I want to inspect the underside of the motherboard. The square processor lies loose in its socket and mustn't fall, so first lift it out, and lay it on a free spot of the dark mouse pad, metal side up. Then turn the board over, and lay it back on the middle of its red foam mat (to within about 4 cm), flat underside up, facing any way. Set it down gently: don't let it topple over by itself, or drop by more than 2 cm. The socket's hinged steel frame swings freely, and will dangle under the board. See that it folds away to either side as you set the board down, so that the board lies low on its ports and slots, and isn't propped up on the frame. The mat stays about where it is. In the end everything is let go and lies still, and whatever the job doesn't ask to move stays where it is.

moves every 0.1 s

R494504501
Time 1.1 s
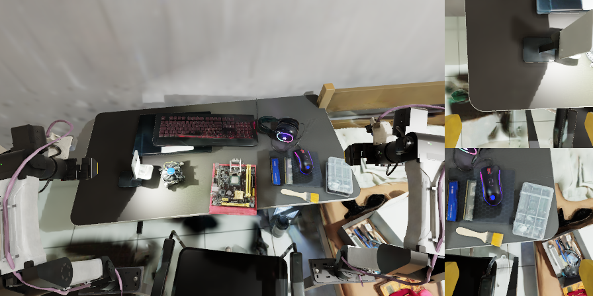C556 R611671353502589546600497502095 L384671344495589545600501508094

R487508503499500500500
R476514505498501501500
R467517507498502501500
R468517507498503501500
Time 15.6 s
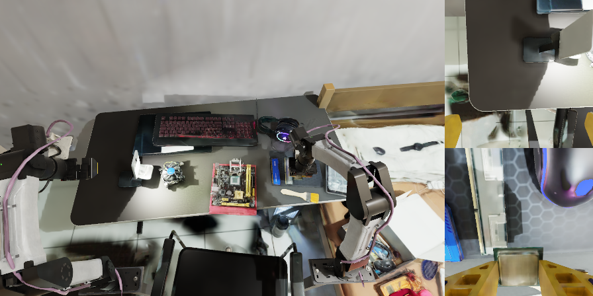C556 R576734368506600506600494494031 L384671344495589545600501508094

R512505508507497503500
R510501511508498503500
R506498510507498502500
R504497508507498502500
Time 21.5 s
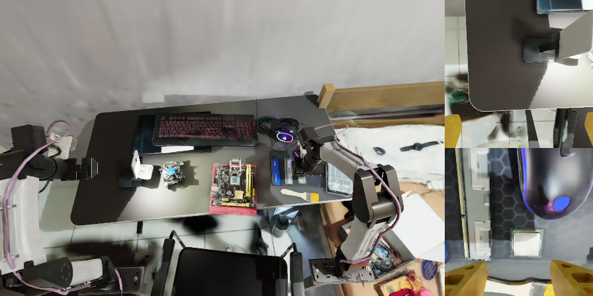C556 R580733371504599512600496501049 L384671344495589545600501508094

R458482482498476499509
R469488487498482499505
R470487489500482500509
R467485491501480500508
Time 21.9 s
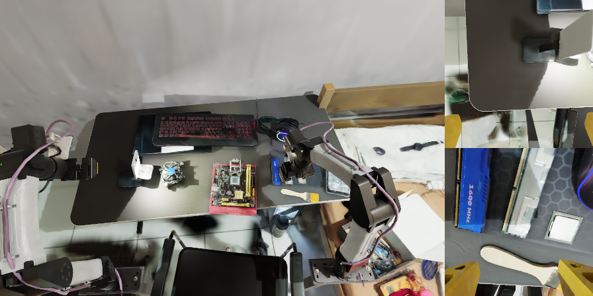C556 R569730365502600510597495524064 L384671344495589545600501508094

R474486494502484500505
R467486493502481501500
R466488492502480501500
R460490490502476500500
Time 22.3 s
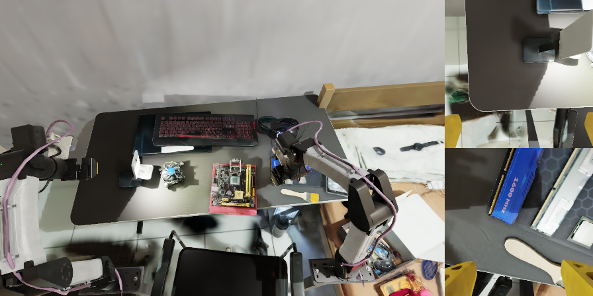C556 R559727362500599511591495542066 L384671344495589545600501508094

R455492489502473500500
R455494489501473500500
R457498489501473500500
R458502489500473499500
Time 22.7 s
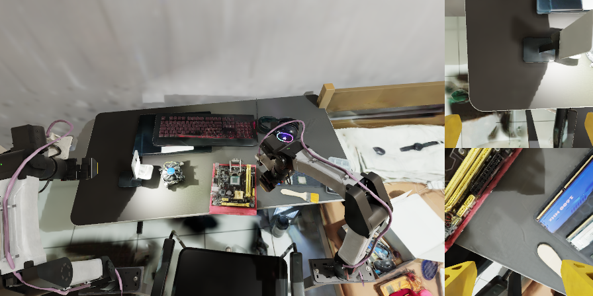C556 R546724358496599514576494565066 L384671344495589545600501508094

R458507488499473499500
R457507488499473499500
R457506488499473499500
R456505488499473499500
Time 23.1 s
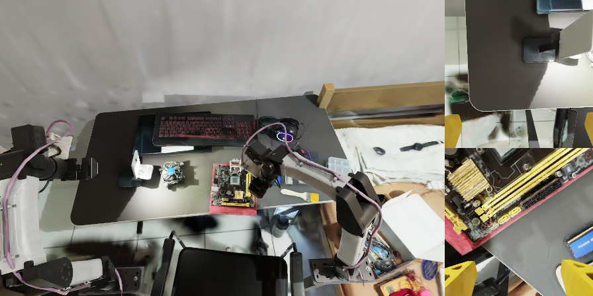C556 R533725355493599513556493583066 L384671344495589545600501508094

R456506487499472499500
R455509485499472498500
R457510484499473498500
R468510488498480498500
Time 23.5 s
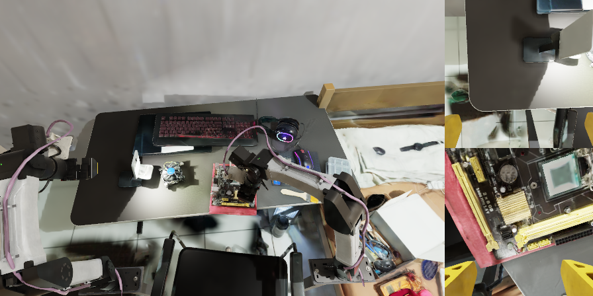C556 R519725351489599512532492595066 L384671344495589545600501508094

R473511489498484498500
R476512491498487498500
R475513491498488498500
R476514490498489498500
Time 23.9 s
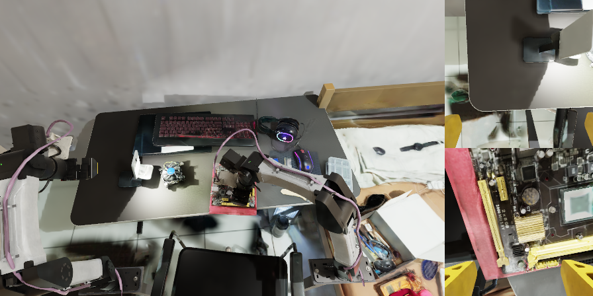C556 R513726349488599511521491597066 L384671344495589545600501508094

R480513491498491498500
R485511493498493498500
R487510494498495499500
R488510494498495499500
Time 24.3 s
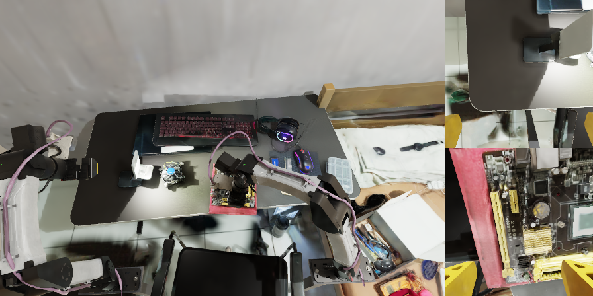C556 R509728348488599511514491599066 L384671344495589545600501508094

R487511494498495499500
R485511494498495499500
R484512494498495499500
R487511494498496499500
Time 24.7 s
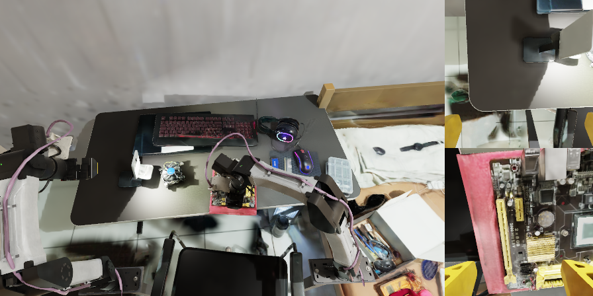C556 R506729347488599511510491599066 L384671344495589545600501508094

R491510495498497498500
R493509496498498499500
R494508497498498499500
R494509496497498499500
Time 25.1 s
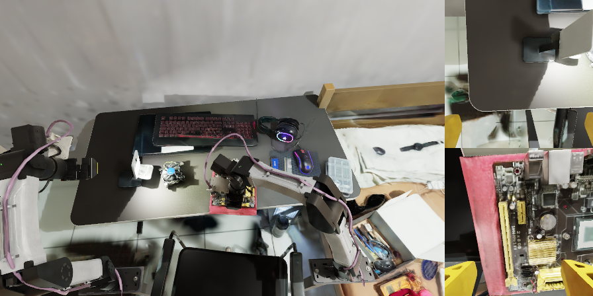C556 R506729347488599511509491599066 L384671344495589545600501508094

R494509496497498499500
R495508496498499499500
R498505496
R499501498
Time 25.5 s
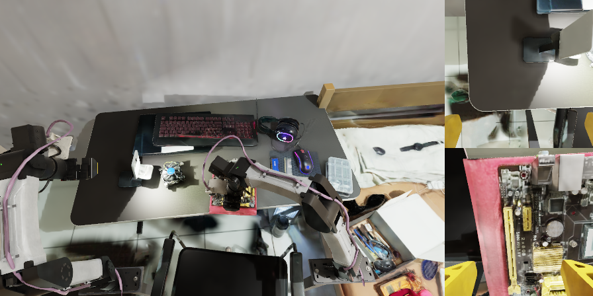C556 R504731346488599509508492599066 L384671344495589545600501508094

hold
hold
hold
R500503500499500499489
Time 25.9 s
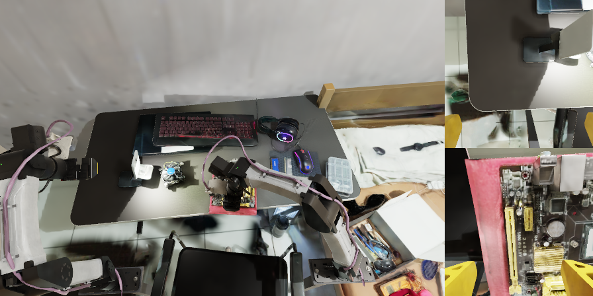C556 R504731346488599508507492599064 L384671344495589545600501508094

R501506500499499498489
R501509499499499498476
R502510498499498497482
R502508498499498498490
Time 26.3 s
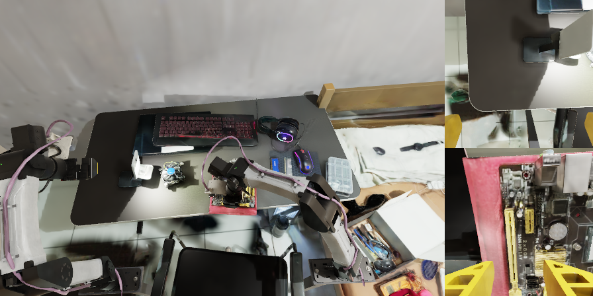C556 R504733346490599507507493600038 L384671344495589545600501508094

R502509497499498498486
R501510497499498498486
R501509497499498498493
R502511497498499497500
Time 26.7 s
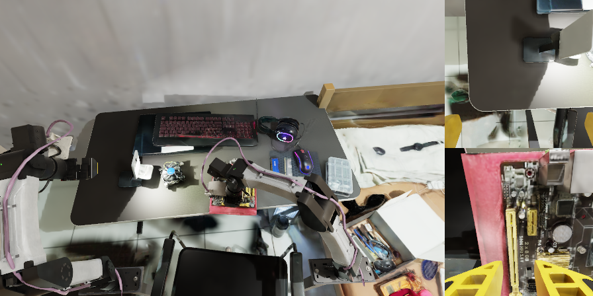C556 R504735345491599506506494600025 L384671344495589545600501508094

R503512497498499497500
R502510497
R501509498499499498500
R502510498
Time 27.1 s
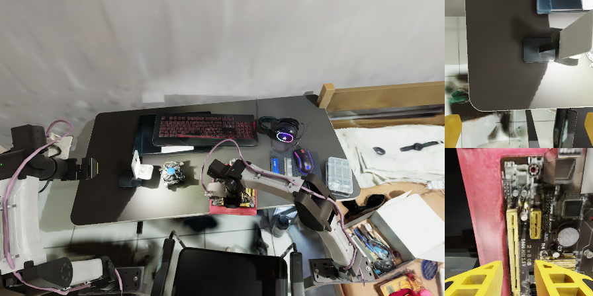C556 R505737345493600505506495600025 L384671344495589545600501508094

R502510498499499498500
R502511498499499498500
R503513497498499497500
R503512497498499497500
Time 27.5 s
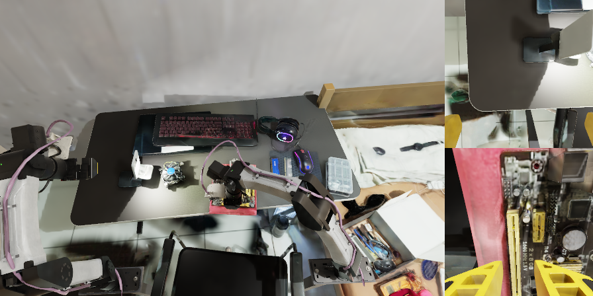C556 R505739345495600504506496600025 L384671344495589545600501508094

R503512497498499497500
R502510498
R501508498
R502509498499499498500
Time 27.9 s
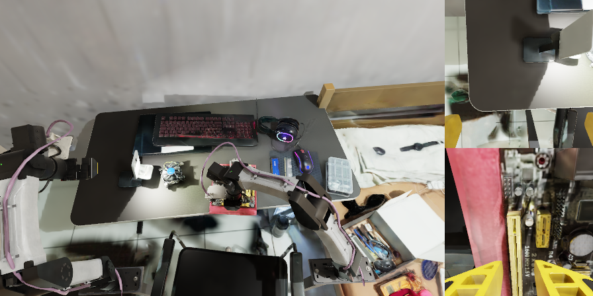C556 R506742344497600503505497600025 L384671344495589545600501508094

R502512497498499497500
R503512497498499497500
R502511497
R502508497499499498500
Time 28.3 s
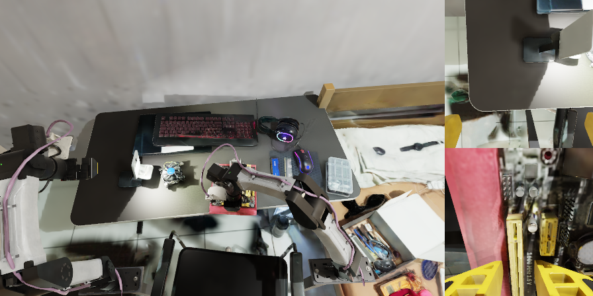C556 R506744344499600502505498600025 L384671344495589545600501508094

R502508497
R503511497
R503514497498499497500
R504514496498499497500
R500500500500500500500
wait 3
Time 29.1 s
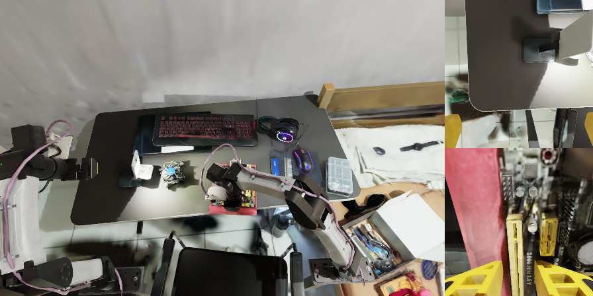C556 R506744344499600501505499600025 L384671344495589545600501508094

R500501500500500500476
R500501500500500500476
R500501500500500500492
R500501500500500500492
R500501500500500500492
R498493502501500502492
R496485503503500503492
R492471505505500506492
R489457508507500510492
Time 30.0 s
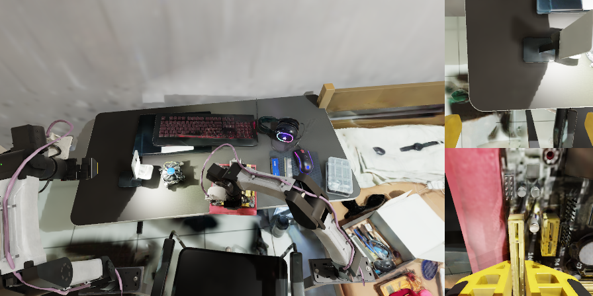C556 R506744344499600501505499600009 L384671344495589545600501508094

R489457508507500510492
R490459507507500509492
R491462508507500508492
R492465509507500507492
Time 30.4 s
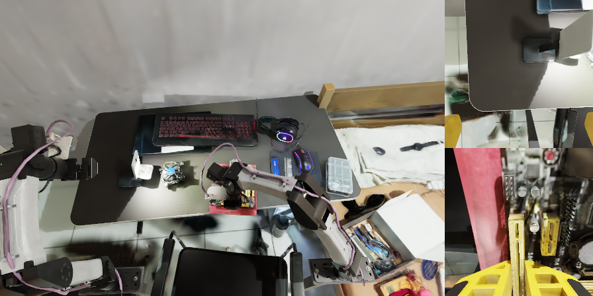C556 R506743343497600500505500600009 L384671344495589545600501508094

R492465510507500507492
R492465510508500507492
R492467510507500507492
R494473508507500506492
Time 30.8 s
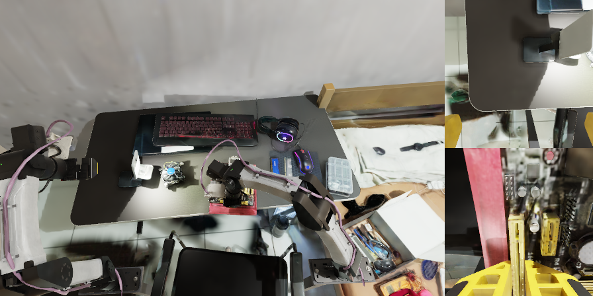C556 R504736344492600503505498600009 L384671344495589545600501508094

R496484507505500503492
R500497504
R500506502
R501508500
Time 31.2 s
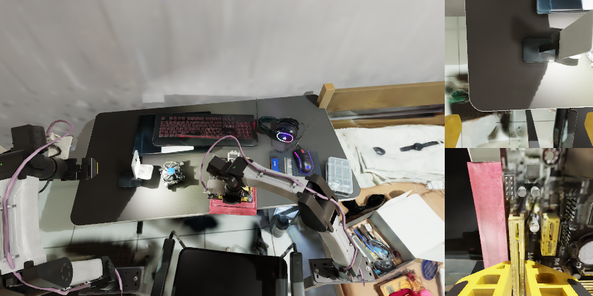C556 R503732345490599507505494600009 L384671344495589545600501508094

R501508500
R500508500
R500508499
R500507499
R500507499
R500507499
R500506499
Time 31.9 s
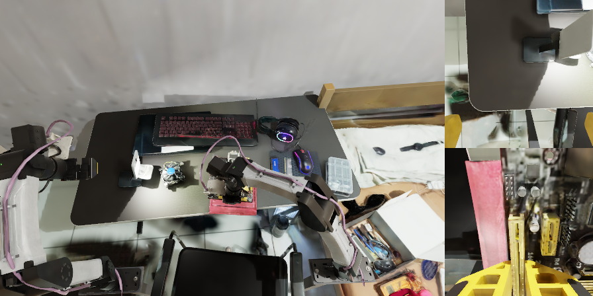C556 R503733346490599507505494600009 L384671344495589545600501508094

R500505500
R500502500
hold
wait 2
R500497499501500502492
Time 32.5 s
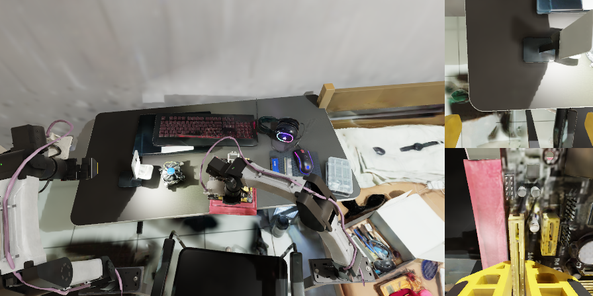C556 R503734345491599506505494600009 L384671344495589545600501508094

R499493499503500503492
R497484497508500507492 L507499500500502499500
R495472496512500510492 L515497500501504499500
R491457497516501515492 L528495501502508497493
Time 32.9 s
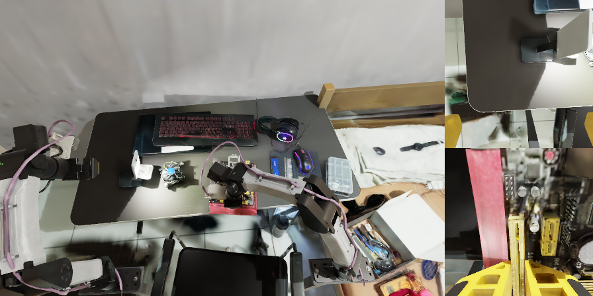C556 R504736343490599509503491600009 L386671344497589546600501505093

R486445502518501518492 L539492500503511496493
R485446507518502519492 L538490499503510495500
R486451509517503518492 L541488498504510494494
R488458507516503516492 L542486498504510494494
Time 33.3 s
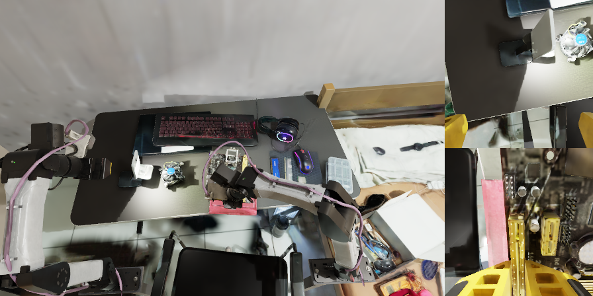C556 R501724342477595522505478597009 L398670345505588546600499492084

R489460506516503515492 L545485498505510493500
R488458505517503516492 L546484499505511493494
R486453507518503518492 L545484499505511493494
R485451509518503519492 L544483501505510493500
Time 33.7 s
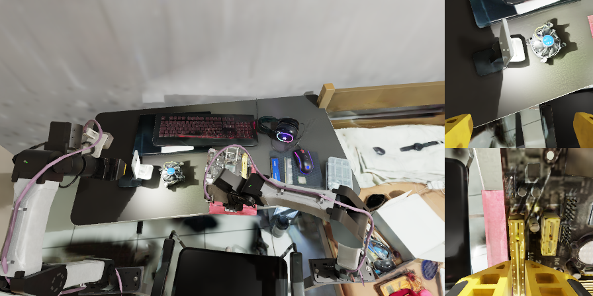C556 R500720341471591531506470595009 L411668345514587547598495479077

R484451510518503520492 L545484503505510492494
R483452511519503520492 L546486504505511492494
R484454510519503520492 L545488505504511493500
R483455510519502520492 L546488506504511493494
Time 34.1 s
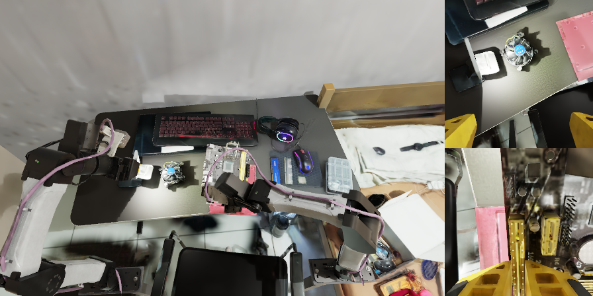C556 R498714341462583541510459591009 L425664345525584548594492466071

R482454511519502521492 L547486506504511492494
R482453512519502521492 L546486506504511492500
R482454512520502522492 L547486505504511492494
R481455511521502523492 L548486505504512492494
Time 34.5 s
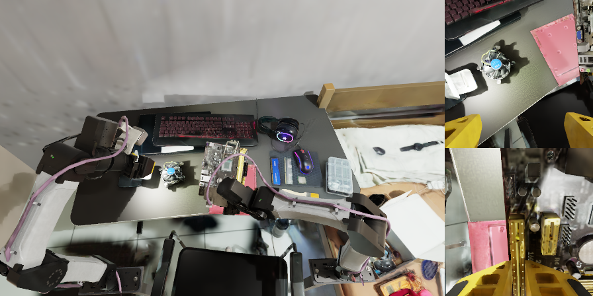C556 R495711341453573550515450585009 L440661346536581546587488452062

R482456511521502523492 L548486505504512492500
R480457512522502524492 L548486505504512492494
R480456513522502524492 L549485505504512492494
R480455513522502525492 L548485504504512492500
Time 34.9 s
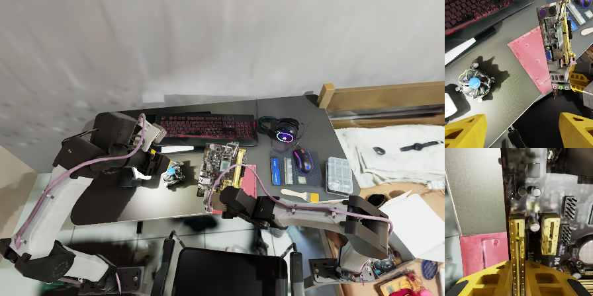C556 R492712341447561558519442579009 L454659347546578543579486441055

R479457512523502526492 L549487505504512492500
R479461512522502526492 L546490505504511493500
R480465511521501525492 L542492505503510494500
R483467511517501521492 L530493504502507495500
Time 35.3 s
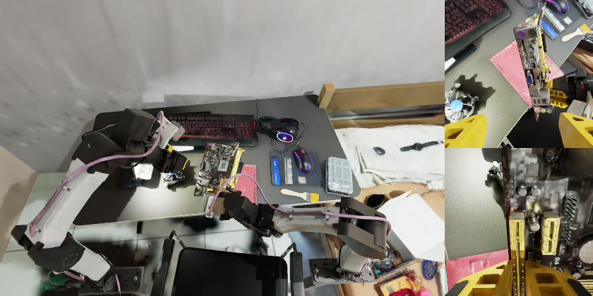C556 R488710342439545565527434570009 L467658348554575539572484432055

R485471510515501519492 L525495505502504495495
R487472508514501518492 L522497504502503496495
R487473507514501518492 L522499504502502496500
R488475505513501517492 L521500506501502497500
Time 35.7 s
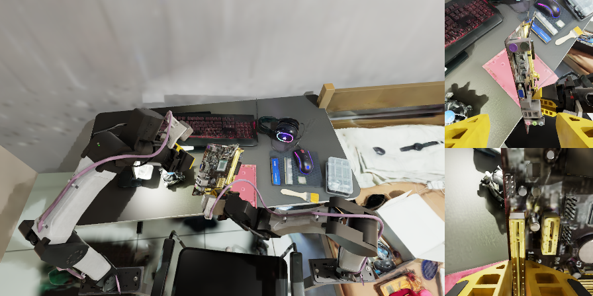C556 R486711343437536569531431565009 L472658348556574538569483430050

R490475505511501516492 L518500507501501497500
R491473505510501515492 L515500507
R492472505510501515492 L514499505502500497500
R493474504510500515492 L514498505502500497500
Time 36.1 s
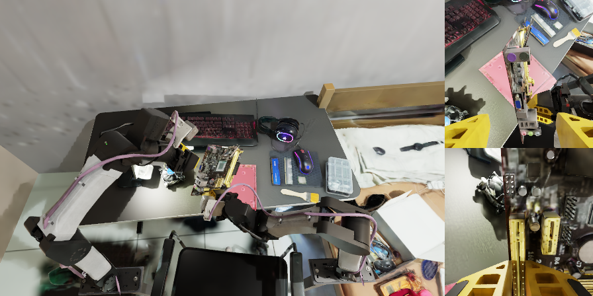C556 R485711344435530570535430562009 L475659349557573537568483429050

R493477503510500514492 L514500506
R494478502509500513492 L511502506
R494476502507500512492 L509502506
R495473501507500512492 L507501505
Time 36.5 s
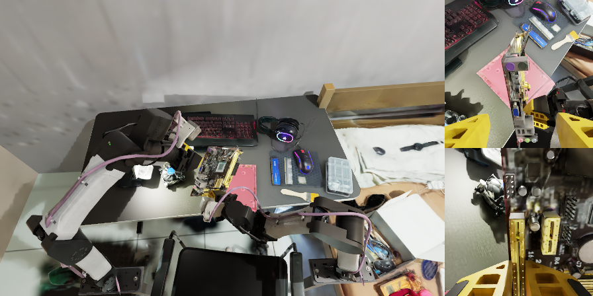C556 R484713344435526571537429560009 L477659350558572537568482429050

R496472501506500511492 L506500505
R497474501506500511492 L505500505
R497476501505500510492 L505501505
R497477501505499509492 L504500504
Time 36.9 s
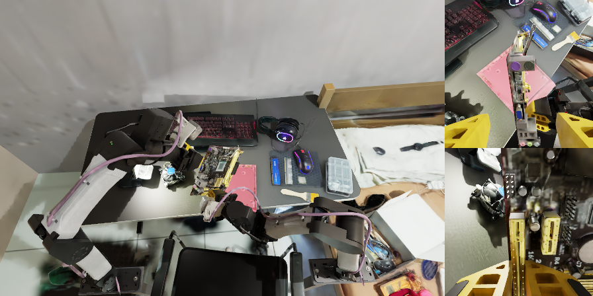C556 R484711344434523572539429558009 L478660350558572538568482429050

R497479501504499508492 L503498502
R497482501503499507492 L502498501
R498486501502500506492 L501498500
R499490500501500504492
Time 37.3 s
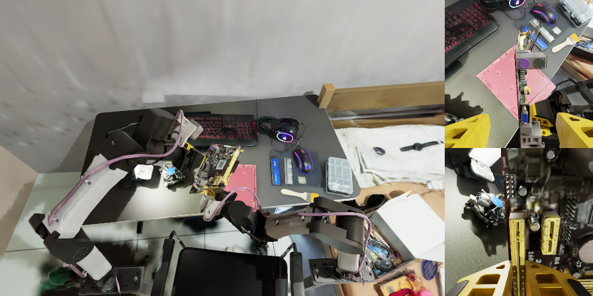C556 R483707345433517572543429556009 L479660351558572538568482429050

R500494500
R500497500
hold
hold
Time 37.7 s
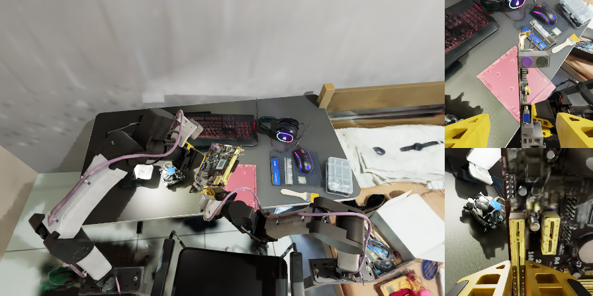C556 R483706345433516572544430556009 L479659351558571539568482429050

hold
hold
hold
hold
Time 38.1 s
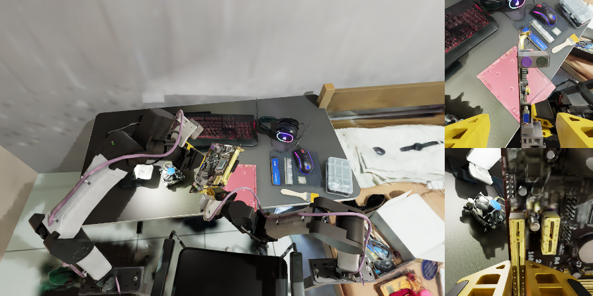C556 R483706345433516572544430556009 L479659351558571539568482429050

hold
hold
L504506503500500501495
L508512506500500501495
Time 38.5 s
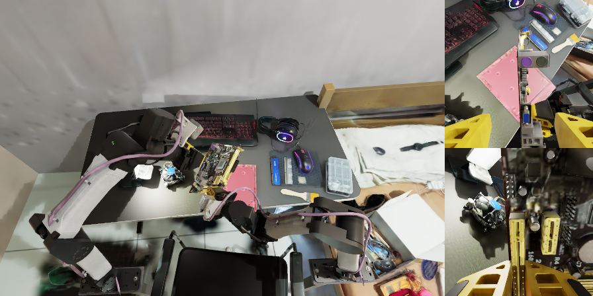C556 R483706345433516572544430556009 L479660351558571539568483429047

L512519510500501501487
L513523511500501501490
L512525511499500501495
L510520508
